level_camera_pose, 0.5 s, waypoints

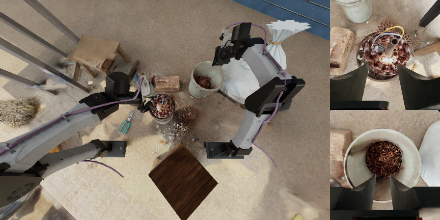R 348 546 463, -7 84 54, 99 0 13, 30. L -63 477 160, 84 51 15, 21 -7 -98, 60. Camera 884, 0 97 24, 100 0 0
R587637366493584554599500513030 L484619290584551515521493402060

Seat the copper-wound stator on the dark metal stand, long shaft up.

L464609285587549512518493402060
